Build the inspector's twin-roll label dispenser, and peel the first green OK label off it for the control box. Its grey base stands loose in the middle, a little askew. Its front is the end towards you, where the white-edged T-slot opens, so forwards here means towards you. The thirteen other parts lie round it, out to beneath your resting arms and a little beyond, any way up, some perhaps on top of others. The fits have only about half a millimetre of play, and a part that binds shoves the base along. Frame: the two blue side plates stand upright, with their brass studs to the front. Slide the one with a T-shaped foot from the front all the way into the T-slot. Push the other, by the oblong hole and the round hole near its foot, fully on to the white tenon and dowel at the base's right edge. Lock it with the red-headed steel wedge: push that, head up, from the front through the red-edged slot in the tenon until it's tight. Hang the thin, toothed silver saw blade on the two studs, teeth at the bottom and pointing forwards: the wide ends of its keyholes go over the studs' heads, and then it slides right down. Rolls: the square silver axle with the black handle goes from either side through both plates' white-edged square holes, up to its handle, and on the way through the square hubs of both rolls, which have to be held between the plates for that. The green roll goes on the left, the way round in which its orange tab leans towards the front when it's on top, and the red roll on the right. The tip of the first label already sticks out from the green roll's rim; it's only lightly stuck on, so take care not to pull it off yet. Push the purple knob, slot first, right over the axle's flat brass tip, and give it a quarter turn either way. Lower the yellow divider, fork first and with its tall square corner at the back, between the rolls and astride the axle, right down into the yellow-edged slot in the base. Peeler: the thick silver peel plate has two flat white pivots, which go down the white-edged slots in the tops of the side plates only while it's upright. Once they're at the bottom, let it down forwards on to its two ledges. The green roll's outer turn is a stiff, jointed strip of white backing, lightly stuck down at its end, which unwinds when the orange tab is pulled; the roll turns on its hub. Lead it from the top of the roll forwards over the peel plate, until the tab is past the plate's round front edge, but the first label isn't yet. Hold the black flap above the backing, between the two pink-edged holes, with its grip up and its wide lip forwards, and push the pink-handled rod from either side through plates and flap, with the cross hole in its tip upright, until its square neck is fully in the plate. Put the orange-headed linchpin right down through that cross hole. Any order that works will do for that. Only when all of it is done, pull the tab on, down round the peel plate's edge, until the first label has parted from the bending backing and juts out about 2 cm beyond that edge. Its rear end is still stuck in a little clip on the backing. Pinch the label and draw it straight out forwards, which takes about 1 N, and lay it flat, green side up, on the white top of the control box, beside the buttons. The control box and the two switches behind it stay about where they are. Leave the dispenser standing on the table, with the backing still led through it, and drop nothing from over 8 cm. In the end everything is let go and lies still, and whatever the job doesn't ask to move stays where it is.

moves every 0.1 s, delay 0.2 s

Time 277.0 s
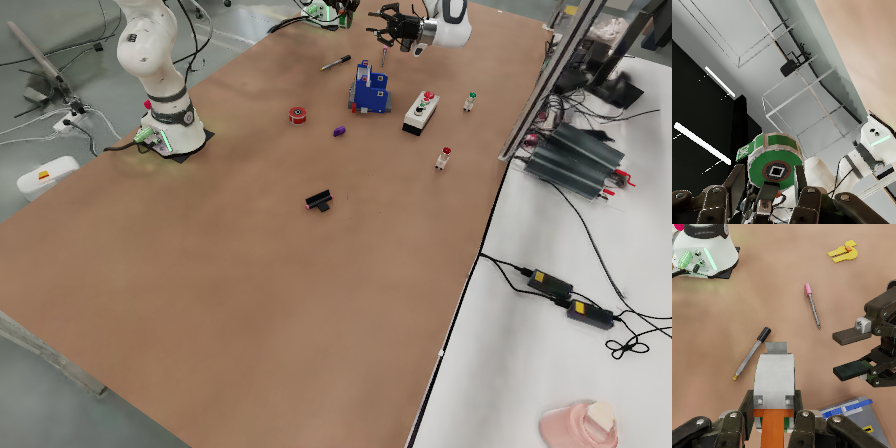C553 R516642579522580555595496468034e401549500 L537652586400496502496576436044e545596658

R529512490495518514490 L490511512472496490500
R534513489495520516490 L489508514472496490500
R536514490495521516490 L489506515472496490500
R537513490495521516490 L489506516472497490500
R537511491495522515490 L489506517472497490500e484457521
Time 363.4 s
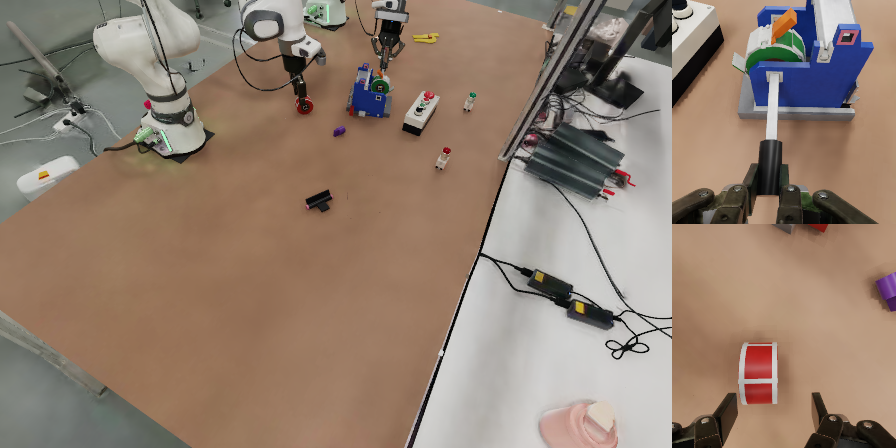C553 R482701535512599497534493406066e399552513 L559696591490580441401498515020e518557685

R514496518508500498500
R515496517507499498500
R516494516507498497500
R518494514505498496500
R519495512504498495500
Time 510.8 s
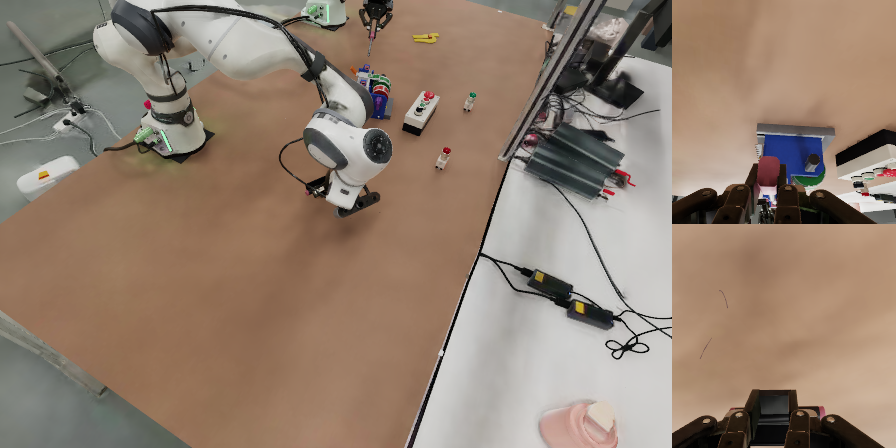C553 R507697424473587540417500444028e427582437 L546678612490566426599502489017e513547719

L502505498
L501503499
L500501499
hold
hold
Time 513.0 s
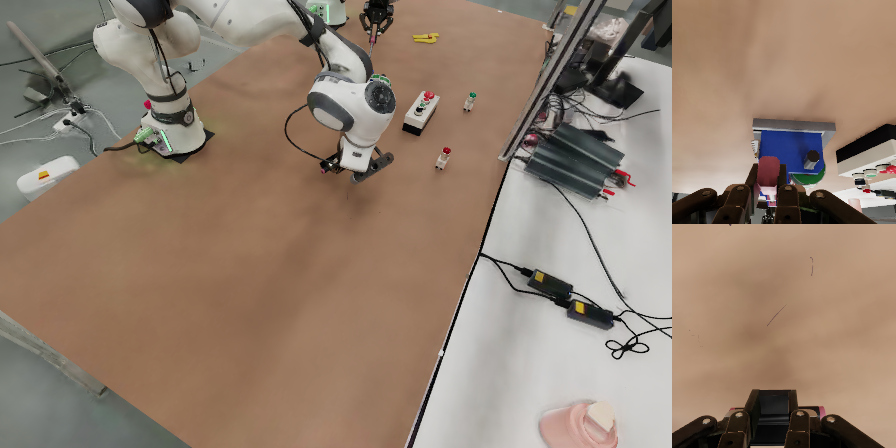C553 R518687444486593534425512435028e423570447 L547680606490565424599501489017e515548713

R491483534494494492490 L498507495
R493482539494494491490 L498506496
R490485531494495494490 L498505496
R489485531493495494490 L498505496
R491486532492494493490 L499505496
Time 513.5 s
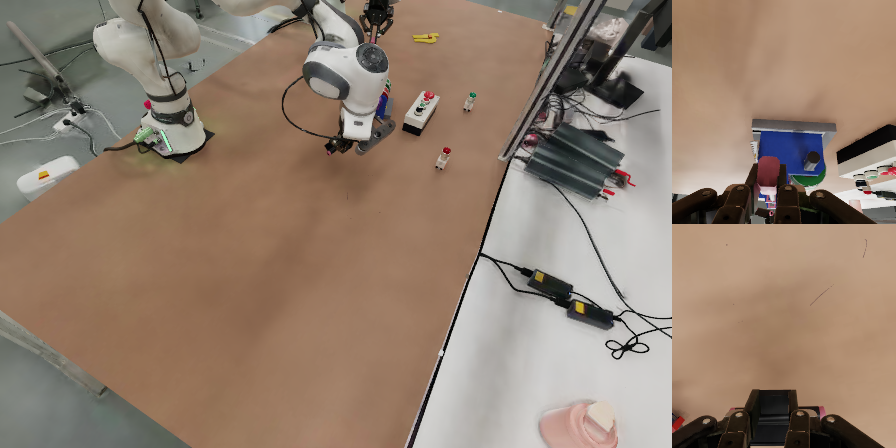C553 R521680458494595529431517430028e419562456 L547680605490565425599501489017e515548711

R494486537492493491490 L500505498
R491489528492495494490 L501503499
R490491529491495494490e484480546 L502502500
R492492530491494493490e484481548 L502500501
R496491536490493491490 L502498501
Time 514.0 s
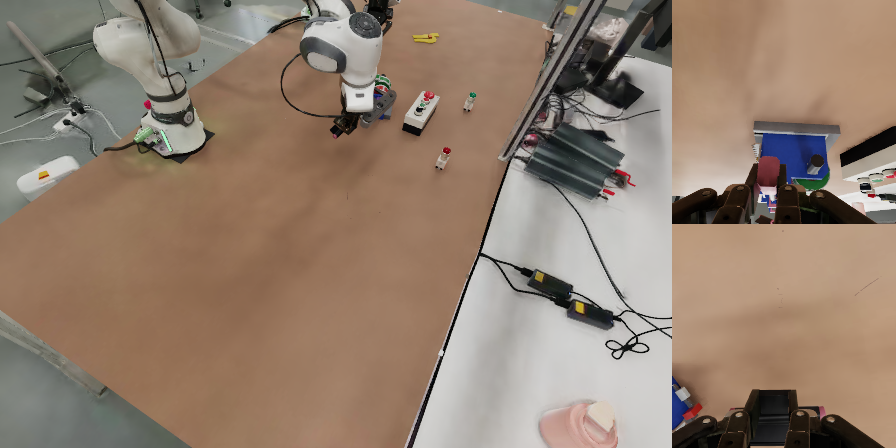C553 R524676472502597524438520424028e416557466 L546682604490566425599502488017e516548710

R494493528490495493490 L501498502
R493492529490495493490 L501498501
R494492530489495493490 L500498501
R497492535489494492490 L500498501
R495495527490495494490 L499498501
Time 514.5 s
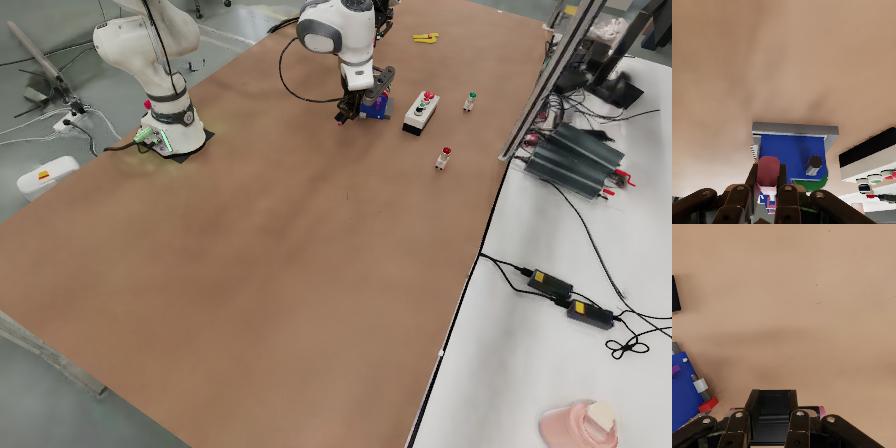C553 R527673486511598518447521418028e414553476 L546682604490566425599502488017e516548709

R495495528490496494490 L500498501
R497494529489496493490 L500498501
R499493533488496492490 L500498501
R496495525489497494490 L500498501
R497495526488497494490 L500498501
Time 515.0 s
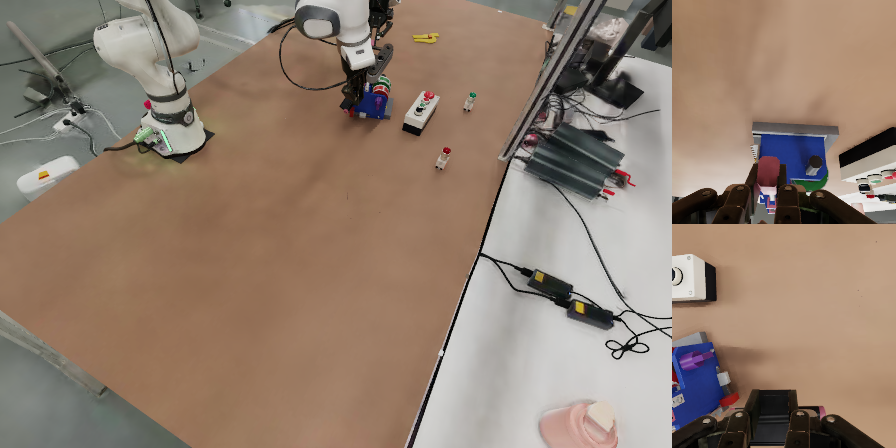C553 R531670501520597514458521412028e413552483 L546682604490566425599502488017e516548709

R499495526487497493490 L500498501
R501494531486496492490 L500498501
R499496525489497493490 L500498501
R500496528490497493490 L499498501
R502495529489496492490 L499498501
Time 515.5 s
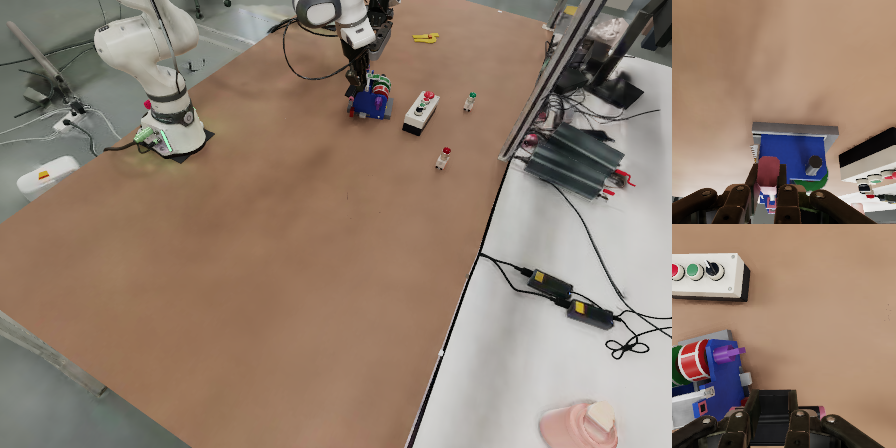C553 R533667515528596506466515407028e412552487 L546682604490566425599502488017e516548709

R505494534488496491490 L499498501
R504496529491497493490 L499498501
R506495532492497494490
R510495533492496494490
R512496535492495493490 L499501502
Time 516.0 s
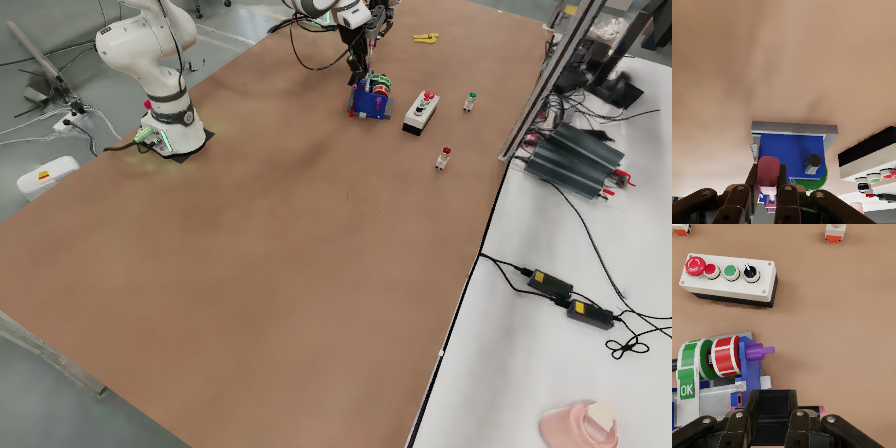C553 R535664528537593496473507404027e414552490 L547681604490566425599501488017e516548710

R512496540491495494490 L499501502
R513497541491495494490 L499501502
R511498533492497495490 L499501501
R511499529493497495490
R511500524493497495490
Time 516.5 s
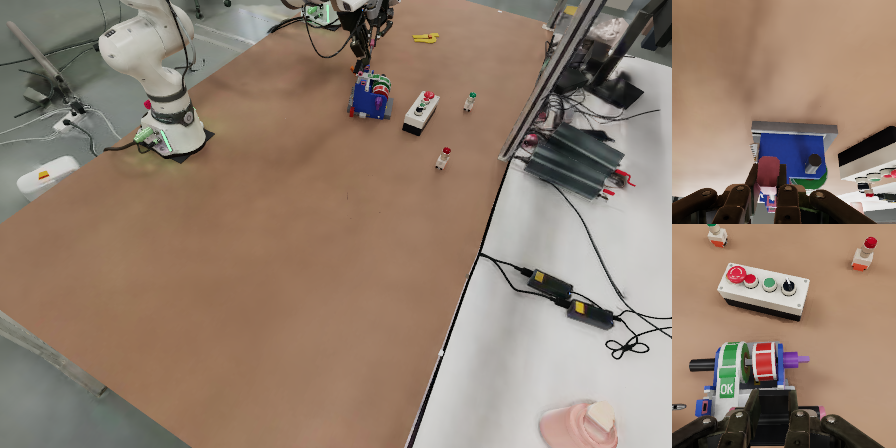C553 R538662543546588491482499402027e418554491 L546681604490566425599501488017e516548710

R511501521493498495490
R508501514495499497490
R506506509496500498490
R506510504497501498490
R505512502497501497490
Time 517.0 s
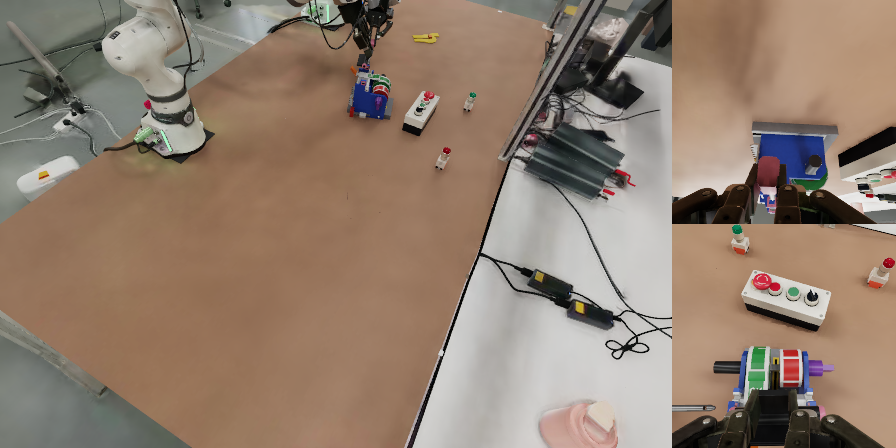C553 R540661552549586488486494401027e424556492 L546682604490566425599501488017e516548710

R504513502498501498490
R503510502498501498490
R503509501498501498490
R503508500498502498490
R502509499498502498490
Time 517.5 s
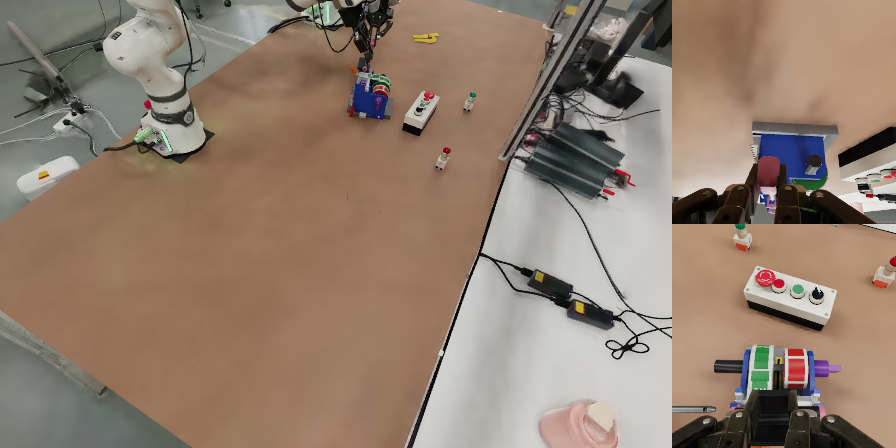C553 R541665553550586487487493401027e427558491 L546682604490566425599501488017e516548710

R502507499498502498490
R502505499498501497490
R502502499498501497490
R502500499499502497490
R502500499499502498490
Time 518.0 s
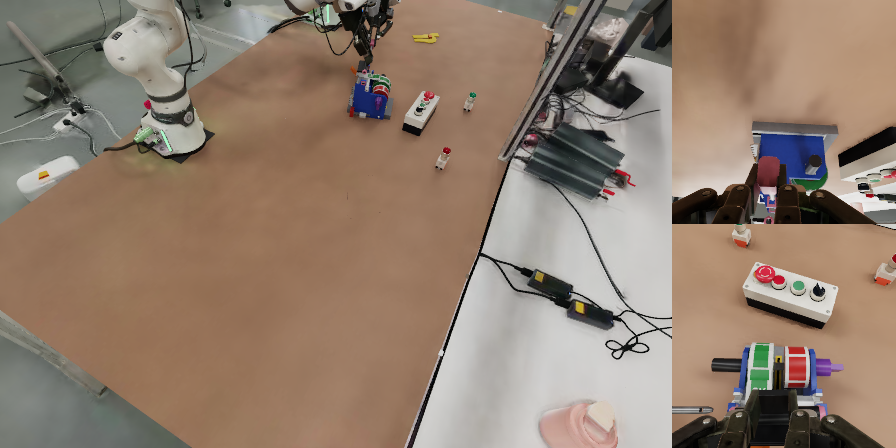C553 R541668553550586487487492401027e429559491 L546682604490566425599501488017e516548710

hold
hold
hold
hold
hold
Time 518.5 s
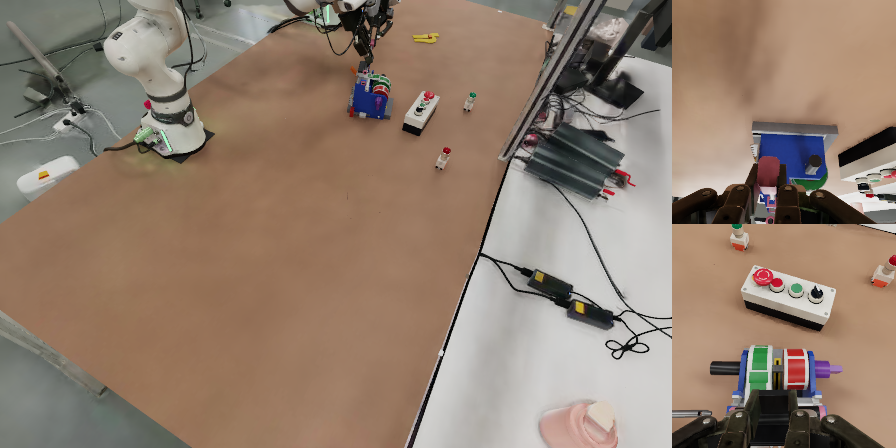C553 R542668552551585485485492401027e429559492 L546682604490566425599501488017e516548710

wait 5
R499501499
R499503498
R499504497
R499506497
R499506498
R498507499
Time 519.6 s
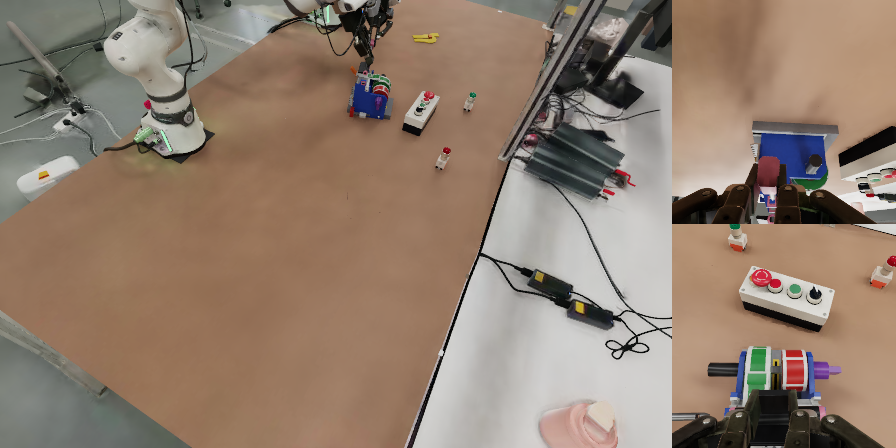C553 R542669552551585485485491402027e430560491 L546681604490566425599501488017e516548710

R498506500
R498506501
R498505501
R498505501
R498504501
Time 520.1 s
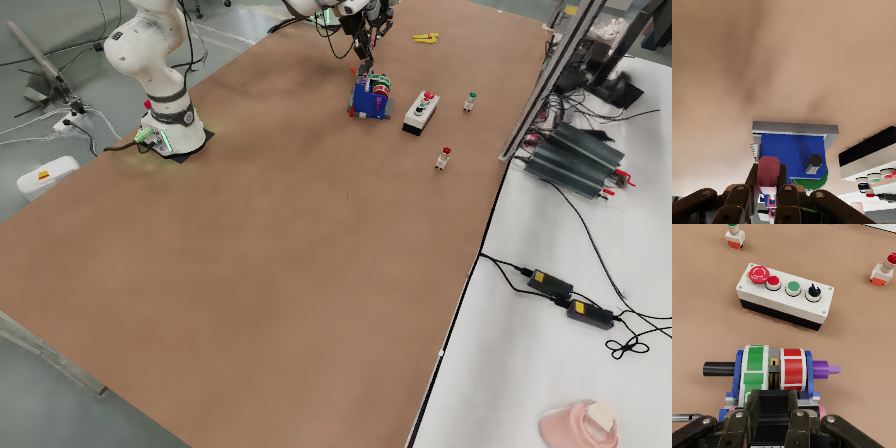C553 R542671551551585484484491402027e431560491 L546681604490566425599501488017e516548710

R498504501
R498503501
R498502501
hold
hold
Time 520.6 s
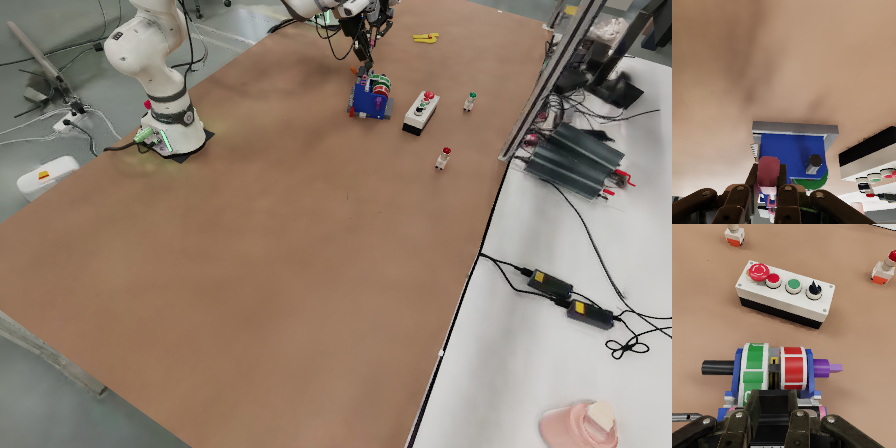C553 R542672551551585484484491402027e431561491 L546681604490566425599501488017e516548710

hold
R499501501
R499501502
R499501502
R499501502
R499501502
R500502502
R500502502
R500502501501500499490
R500502501
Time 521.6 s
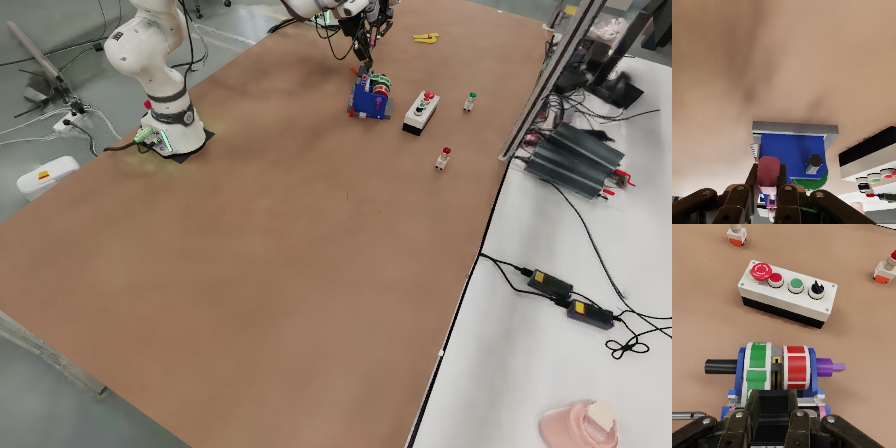C553 R542672552551585485485492402027e432561491 L546681604490566425599501488017e516548710

R500502501
R499503500
R499502501501500500490
R499502500
R499502500502500500490
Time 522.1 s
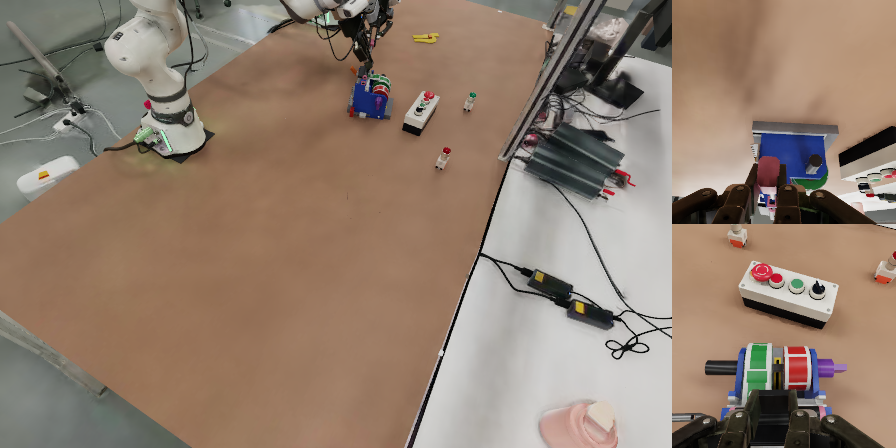C553 R542673552552584485484493402027e432561491 L546681604490566425599501488017e516548710

R499502500
R499502500
R499502500
R499502500
R499502499502500500490
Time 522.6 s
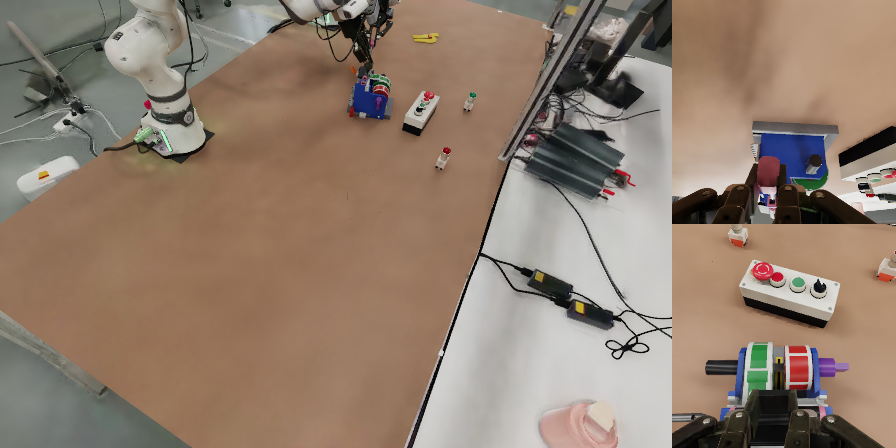C553 R542673553552584486484494401027e432561491 L546681604490566425599501488017e516548710

R499502499
R499502499
hold
hold
R500501498502500500490
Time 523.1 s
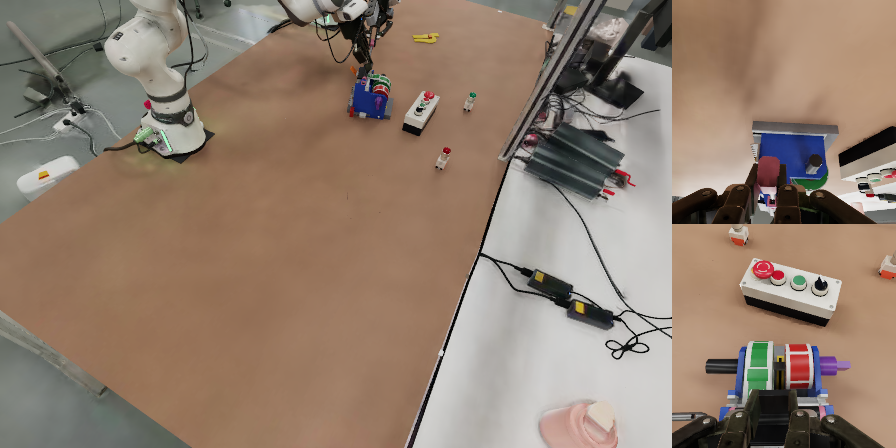C553 R542674553552585488484495401027e432561491 L546681604490566425599501488017e516548710

R500501498
R500501498
R500501498
R500501498501500499490
R500501498
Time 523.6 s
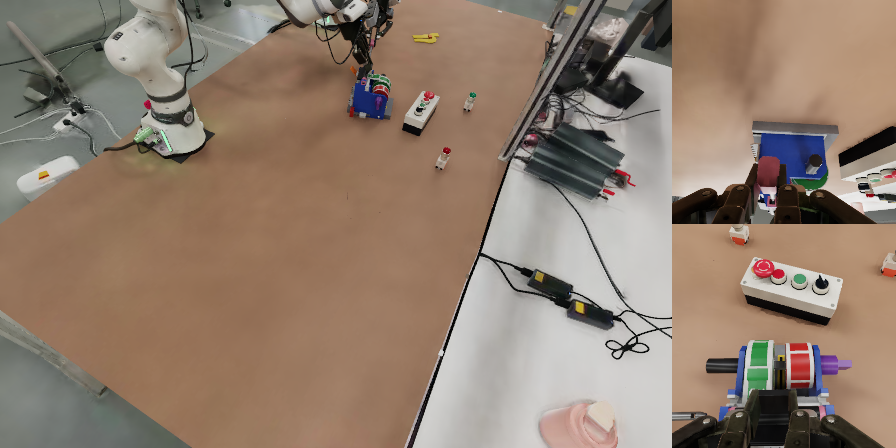C553 R542675552552585489484497401027e432561490 L546681604490566425599501488017e516548710

R499501498502500500490
R499501498
R500501498
R500501499
R500501500501500500490
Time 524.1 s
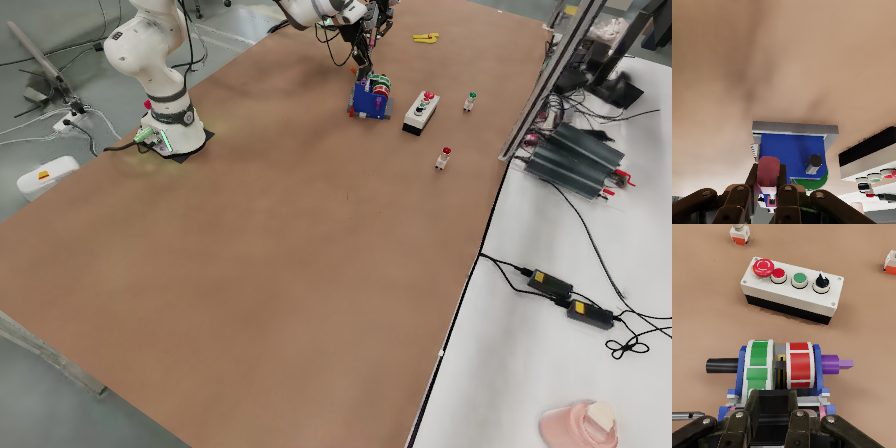C553 R542675552552585491484499401027e432561490 L546681604490566425599501488017e516548710

hold
hold
hold
hold
hold
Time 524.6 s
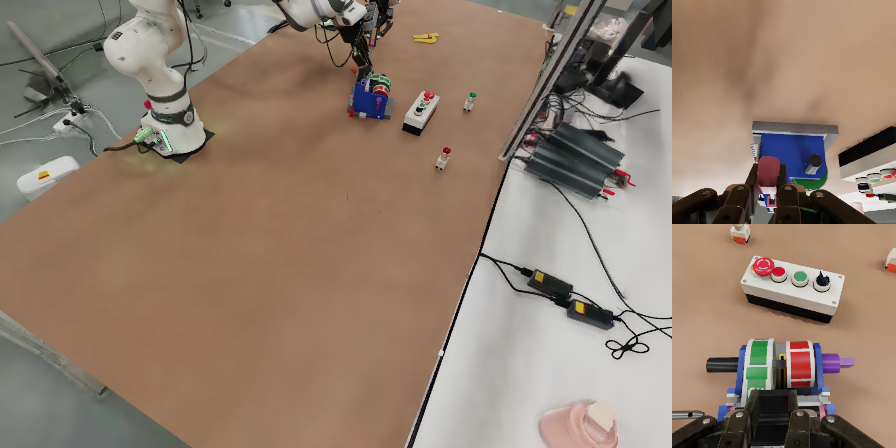C553 R542676552552585492484500401027e432561490 L546681604490566425599501488017e516548710

hold
L499500499499501500490
L499500498
R500499499499500500490 L500500497498501500490
L500500497
L501501496
L501501496
